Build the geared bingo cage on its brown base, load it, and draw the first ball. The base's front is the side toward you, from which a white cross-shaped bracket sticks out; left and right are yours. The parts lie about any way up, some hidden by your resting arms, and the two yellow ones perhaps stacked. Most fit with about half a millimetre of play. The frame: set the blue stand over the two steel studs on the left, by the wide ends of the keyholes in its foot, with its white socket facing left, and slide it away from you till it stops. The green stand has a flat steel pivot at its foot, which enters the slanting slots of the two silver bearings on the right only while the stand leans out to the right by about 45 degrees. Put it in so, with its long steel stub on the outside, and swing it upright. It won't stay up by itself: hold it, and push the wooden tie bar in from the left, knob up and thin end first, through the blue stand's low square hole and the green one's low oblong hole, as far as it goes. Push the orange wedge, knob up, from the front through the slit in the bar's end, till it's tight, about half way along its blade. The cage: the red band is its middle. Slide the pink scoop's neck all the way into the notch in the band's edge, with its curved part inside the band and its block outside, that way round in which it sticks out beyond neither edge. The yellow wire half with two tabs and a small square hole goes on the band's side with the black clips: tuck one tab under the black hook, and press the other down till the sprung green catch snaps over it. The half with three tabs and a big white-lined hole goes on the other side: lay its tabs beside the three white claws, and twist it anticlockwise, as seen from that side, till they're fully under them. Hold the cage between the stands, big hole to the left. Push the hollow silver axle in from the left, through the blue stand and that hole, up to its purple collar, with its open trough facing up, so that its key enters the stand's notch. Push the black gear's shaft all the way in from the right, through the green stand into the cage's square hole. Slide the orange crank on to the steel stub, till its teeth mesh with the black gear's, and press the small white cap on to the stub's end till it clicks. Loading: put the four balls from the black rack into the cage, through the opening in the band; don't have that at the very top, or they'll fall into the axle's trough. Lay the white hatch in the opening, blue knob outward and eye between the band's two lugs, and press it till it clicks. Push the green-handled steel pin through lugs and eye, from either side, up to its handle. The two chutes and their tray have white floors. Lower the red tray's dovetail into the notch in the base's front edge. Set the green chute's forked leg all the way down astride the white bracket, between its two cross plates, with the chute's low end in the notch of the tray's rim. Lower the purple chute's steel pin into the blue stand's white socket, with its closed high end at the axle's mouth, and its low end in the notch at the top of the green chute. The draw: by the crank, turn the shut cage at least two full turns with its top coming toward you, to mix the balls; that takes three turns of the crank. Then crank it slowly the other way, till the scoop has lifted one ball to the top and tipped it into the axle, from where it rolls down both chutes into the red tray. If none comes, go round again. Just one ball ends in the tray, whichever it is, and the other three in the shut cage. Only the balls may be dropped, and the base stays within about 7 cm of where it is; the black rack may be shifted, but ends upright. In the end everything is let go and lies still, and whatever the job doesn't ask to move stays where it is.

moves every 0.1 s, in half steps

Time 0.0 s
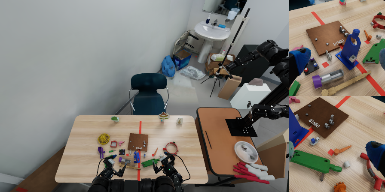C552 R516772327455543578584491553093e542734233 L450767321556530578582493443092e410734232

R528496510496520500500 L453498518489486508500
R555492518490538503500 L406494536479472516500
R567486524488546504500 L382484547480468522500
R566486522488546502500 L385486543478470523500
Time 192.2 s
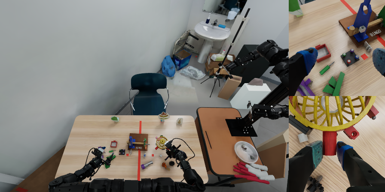C552 R539797346472583549580492560015e560731270 L425770338545543578586502449074e382706269

R538574512476520510490
R518546504488510504490
R510518502
R508502503
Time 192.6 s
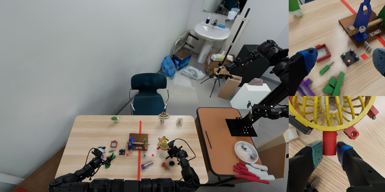C552 R542805347472585544584500555015e557736274 L425770338545543578586502449074e382706269

R506500503500500500490
R506500503
R504498503e506492506
Re506492503
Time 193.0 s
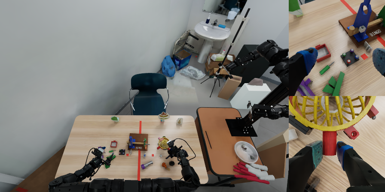C552 R542806347471586543584501555015e557735275 L425770338545543578586502449074e382706269

R507500501
R505498504
R502498504
hold
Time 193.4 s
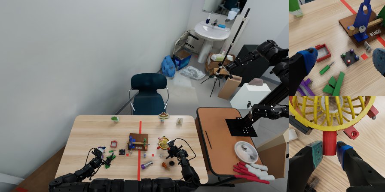C552 R542805347471585543583500555015e557735275 L425770338545543578586502449074e382706269

hold
hold
hold
hold
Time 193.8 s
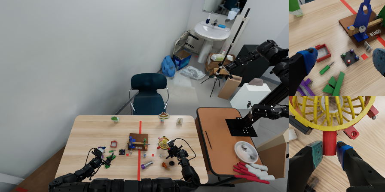C552 R543805347471585544583500555015e557735275 L425770338545543578586502449074e382706269

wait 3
R500506500
R500512500
R499510498501500502490
R495508498
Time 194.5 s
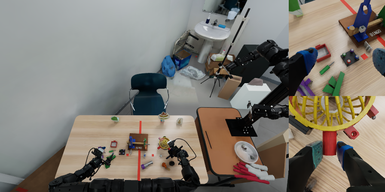C552 R543806348472585545584499554015e557735276 L425770338545543578586502449074e382706269

R495510498
R494512497
R493508499
R495506498e504494507
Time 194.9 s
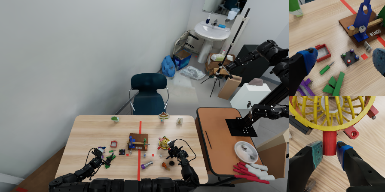C552 R543808348472585545584499554015e556736276 L425770338545543578586502449074e382706269

R495504498e506492506
hold
hold
hold
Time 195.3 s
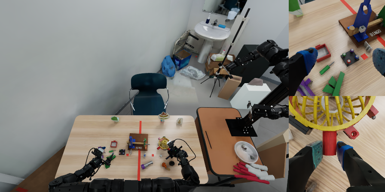C552 R543808348471585545583500555015e557735277 L425770338545543578586502449074e382706269

hold
R500502500500502500516
R502500499500500500516
R500500500500500500512
hold
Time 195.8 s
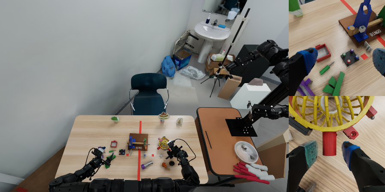C552 R543808348471585545584499555030e557735277 L425770338545543578586502449074e382706269

hold
hold
R505482488
R513462477
R490462455504474507500
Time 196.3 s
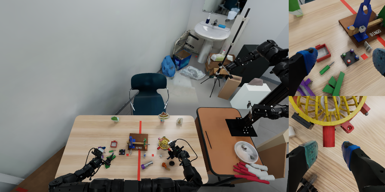C552 R544803346469583546582500557030e559732274 L425770338545543578586502449074e382706269

R462472441507450514500
R446488436509438518517
R440498437509436518517
R436506443508438519509
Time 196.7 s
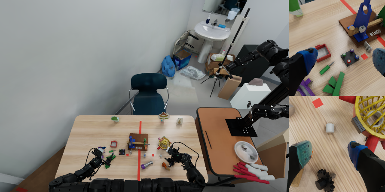C552 R531800334441574532551503586046e562728273 L425770338545543578586502449074e382706269

R435506450507438517500
R430512462507436512500
R420518468506434511500
R405528478502432508500
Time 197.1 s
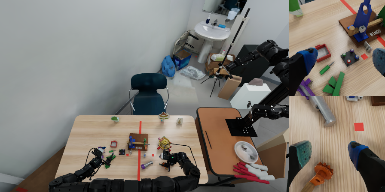C552 R516803325426567503506502600046e557730284 L425770338545543578586502449074e382706269

R403534483502434504500
R401536489502434504500
R405538487502436504500
R445524495502464499500e434528537
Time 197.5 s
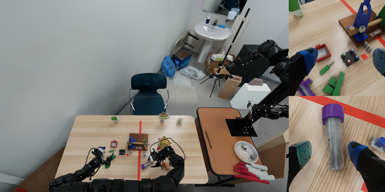C552 R496809321430565471462500592046e543736298 L425770338545543578586502449074e382706269

R485508501501490497500
R509502504
R505504493
R501504493
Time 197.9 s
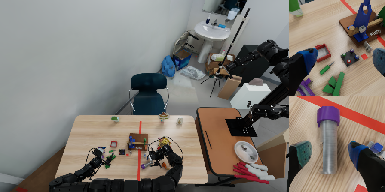C552 R496810322431566470460500592046e541737299 L425770338545543578586502449074e382706269

R501504493
R500502496
hold
hold
R492510493
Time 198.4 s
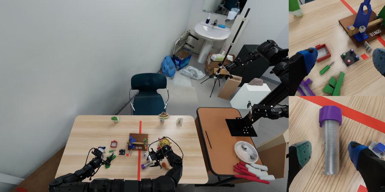C552 R496810321431566470460500592046e540738299 L425770338545543578586502449074e382706269

R486516491
R482518491498502501500
R487510498
R493508499e493516486
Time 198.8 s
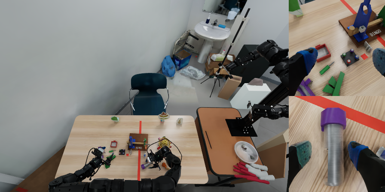C552 R494813319432566469460502592046e538740299 L425770338545543578586502449074e382706269

R491508500e490518485
R483508498
R486510494
R488510495
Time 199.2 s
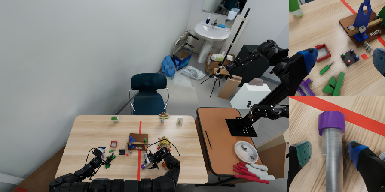C552 R491815318431565469461502592046e536742297 L425770338545543578586502449074e382706269

R493508499
R496504502503500501460
R499500503503500501460
R499500503502500499469
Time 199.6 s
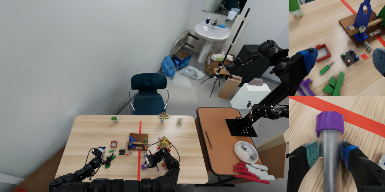C552 R491815318431565470461501592027e535743297 L425770338545543578586502449074e382706269

R501500502502500499474
R501500502502500499474
R501500502500500500474
hold
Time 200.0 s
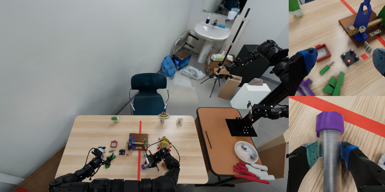C552 R491815318431565470461501592027e536743297 L425770338545543578586502449074e382706269

hold
hold
hold
R506478503 L520496499521520509472
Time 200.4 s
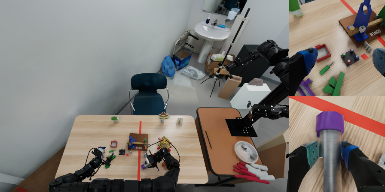C552 R491815318431566470461501592027e537742296 L426769338547541578584505447069e382706269

R516458505 L537492496544540520472
R511444508493522517490 L540496495551544523484
R502442504486538530490 L539498493551544523500
R491456491479548538490 L540496495551544523500
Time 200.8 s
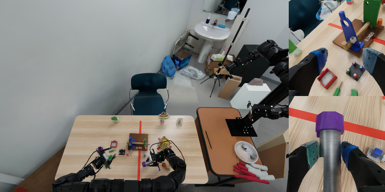C552 R493805320418554481479503598027e545738293 L435768335567523571560540430047e383712271

R484470483478550539490 L539494497551542523500
R479470486477552542490 L538490500552542522500
R480468488479552541490 L538490500552544522500
R480464492476552540490 L539490502552544522500
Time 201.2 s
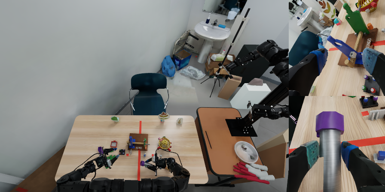C552 R489798319404527508513518598027e549742282 L444767333585513551527572437047e385718274

R478460493473552539490 L539488504554544521500
R475448500470550538490 L539486502554544521500e517534518
R473440501469548539490e518492457 L538486503554544521500e516530521
R468426508467546540490e521484466 L539486502553542519500
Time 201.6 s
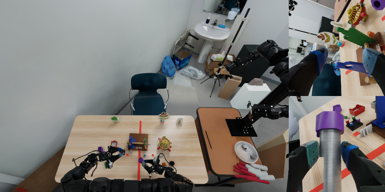C552 R485788321409506541539544581027e551742271 L452765331596513525496594465047e388724278

R462422504462540538490 L541490501554544521500
R460416505460538539490 L542488503554546521500
R463412511460540539490 L542486503554546521500
R476444506479524525490 L543486500554544521500
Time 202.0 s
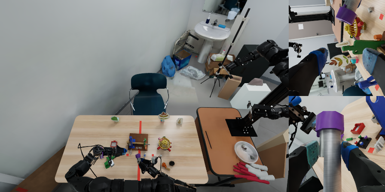C552 R478774323423499563543573553027e553740265 L459765331597526500474596508047e391726285

R489476497496504509490 L544488497554546521500
L560496493542538516500
L572506491531528511500
L550506492515516503500
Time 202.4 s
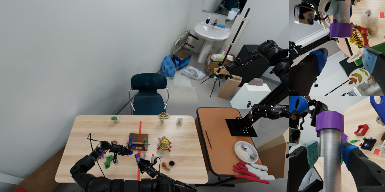C552 R478772323423499564542574552027e553740264 L470765329591538485470587539047e395728292

L521498498504506500500
L505498504
L502500504
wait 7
L510506497
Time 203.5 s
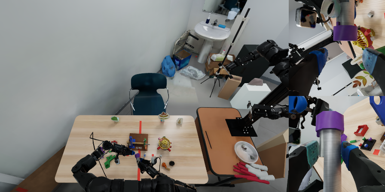C552 R478772323423499564542574552027e553740264 L472765329591539484470586541047e396729293

L518512495502498499500
L520512491
L515508490
L514504493
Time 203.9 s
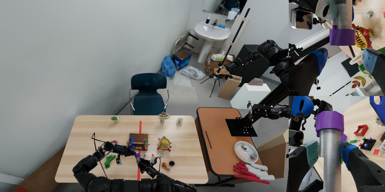C552 R478772323423499564542574552027e553740264 L474767329591539486469586542047e397730293

L515506494
L516508492
L516508492
L514508493500498500500
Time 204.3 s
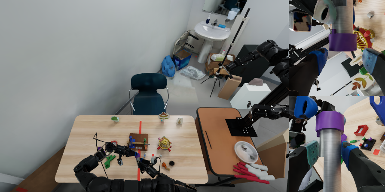C552 R478772323423499564542574552027e553740264 L477769328591539487469585542047e398731293

L509504495500498500460
L505502493499502498460
L501502497499502498466
L503500496499502498466
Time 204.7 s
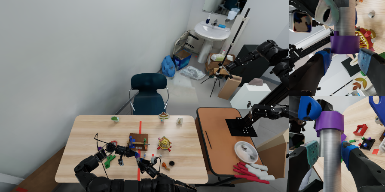C552 R478773323423500564543574552027e553740264 L478769328591539487470586542035e398732293

L501500497500500500466
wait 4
R500498500500500500520
R500500500500500500520
R500500500500500500516
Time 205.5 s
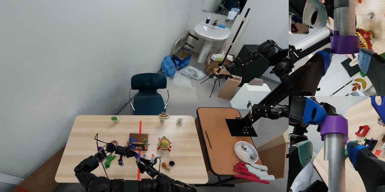C552 R478772323423498564541575552044e554740264 L478770327591539487469585542035e398732293

R501508502 L503496501
R500506500
R500504500
R500504500
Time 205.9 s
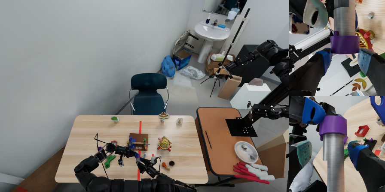C552 R478772323423498564542574552045e554739264 L478769327591539487469586542035e398731293

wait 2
R520504483 L459508517479484516490
R540504468501500497500 L418518534458466531490
R550518476506496468500 L393524545454460542490
R546522494513490443500 L396520544454460542490
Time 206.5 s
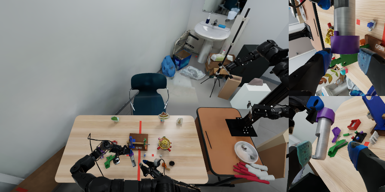C552 R485775319423509563552566554045e558734263 L464773332583555492446584508035e395727292

R540518515517488434490 L399518544455458539490
R532518522519486433490 L397520545453458540490
R528514528522486434495 L395522544452458541490
R528516528519486433500 L395520544453458540490
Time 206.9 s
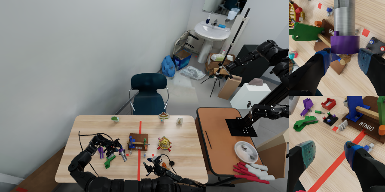C552 R492781322429540558570527566036e563726266 L442777340566575492428559463035e394722295

R528514528519486433500 L438512528474474523490
R529512530519486433500 L480502513492492506490
R528514528519486433500 L500500500
R527516526520486435500e493514508
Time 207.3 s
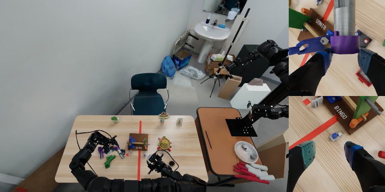C552 R499785328450564559565483574036e564725269 L438777343562578490428552454035e395721297

R527516526520486435500e488524511
R526514527518488436500
R525516525517488434500
R523516526517486434500
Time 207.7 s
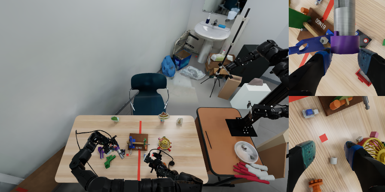C552 R505789333479573565540446574036e560731273 L437777343562578490428551454035e395721298

R525518525517486434500
R529520525516486433500
R528522524516486433500
R527522526516486433500e459544504
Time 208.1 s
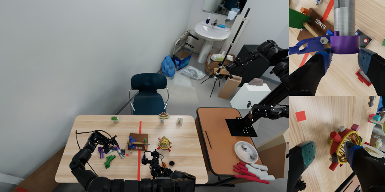C552 R510792338507567574501426568036e554738277 L437777343562578490428551454035e395721298

R529522525515486431500e455546497
R533526519514490432500
R530542523510492447500
R525554530506494465500
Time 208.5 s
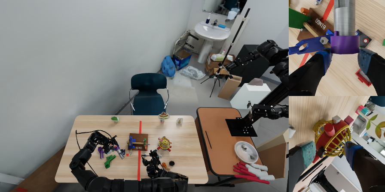C552 R515799343527553580466427559036e546745278 L437777343562578490428551454035e395721298

R518532526504498482500e474520493
R509512513503498492500e484514483
R504506498
R502508495
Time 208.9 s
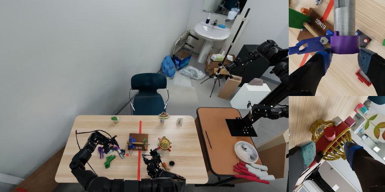C552 R517801346529549582461428557036e543747277 L437777343562578490428551454035e395721298

R501506497
R499504498
hold
hold
R506508511
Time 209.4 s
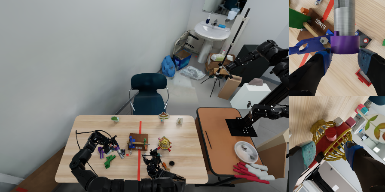C552 R517802346528550582461428558036e543747278 L437777343562578490428551454035e395721298

R510514519
R515512524
R509502520
R507502517
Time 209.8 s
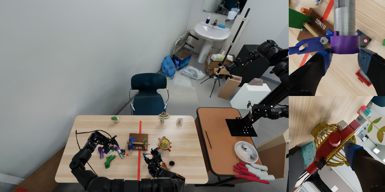C552 R519805348528551582460429558036e542748279 L437777343562578490428551454035e395721298

R504504516
R508504519
R506502520e491504500
R506502520e491504500
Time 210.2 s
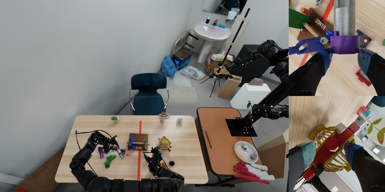C552 R520806352528550582461428557036e541748280 L437777343562578490428551454035e395721298

R507504512
R505506504499500498464
R502500504500500500464
R499498503501500502479
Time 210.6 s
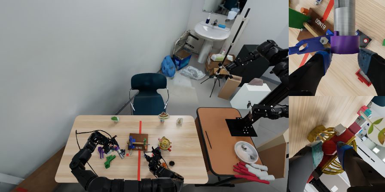C552 R521807352529550582460429557016e540749280 L437777343562578490428551454035e395721298

R499498503500500500485
R498500501500500500485
R499498503501500502485
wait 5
R500472500498500501490
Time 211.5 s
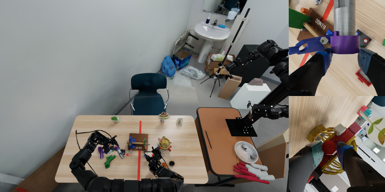C552 R520806352528551581461429558016e540748280 L437777343562578490428551454035e395721298

R499446498496502502490
R489430488476512515490
R480432475457524530490
R468434474452526537490
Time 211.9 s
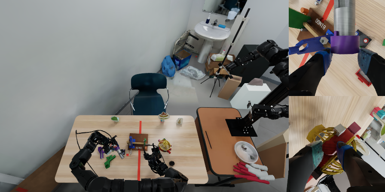C552 R518797347528574561478443579016e544746280 L437777343562578490428551454035e395721298

R470438477452528537490
R460446480455532539490
R453448484461534541490
R440458484469542544490
